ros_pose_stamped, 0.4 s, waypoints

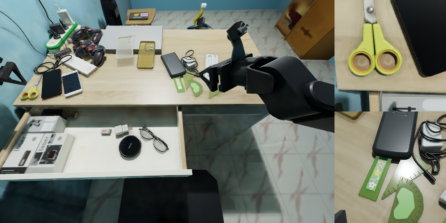R 519 -110 153, 71 41 -57, 50 -87 0, 70. L 520 565 97, 18 4 -98, 4 -100 -4, 76. Base. Camera 220 26 423, 50 0 -87, 1 -100 0
right_pose: {position: {x: 0.5191, y: -0.1099, z: 0.1529}, orientation: {x: -0.854, y: -0.230, z: -0.450, w: 0.119}}
right_gripper: {position: 0.0704}
left_pose: {position: {x: 0.5204, y: 0.5648, z: 0.0971}, orientation: {x: -0.995, y: -0.019, z: -0.092, w: 0.020}}
left_gripper: {position: 0.0758}
base: {forward: 0.0000, left: 0.0000, turn_left: 0.000}

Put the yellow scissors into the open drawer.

right_pose: {position: {x: 0.5189, y: -0.1098, z: 0.1528}, orientation: {x: -0.854, y: -0.230, z: -0.450, w: 0.120}}
right_gripper: {position: 0.0719}
left_pose: {position: {x: 0.5246, y: 0.5664, z: 0.0828}, orientation: {x: -0.995, y: -0.014, z: -0.097, w: 0.015}}
left_gripper: {position: 0.0771}
base: {forward: 0.0000, left: 0.0000, turn_left: -0.001}
